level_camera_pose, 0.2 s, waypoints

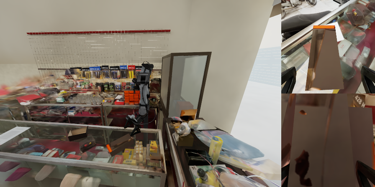R -52 442 1498, -4 80 59, 100 0 6, 91. L -98 509 632, -69 55 -46, -58 -5 81, 97. Camera 671, 0 31 95, 100 1 0
R487611624496580559600500506091 L475627408431555454442495581097

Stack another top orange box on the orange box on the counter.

R488611624497579561600500505092 L476625408430554453442496582098
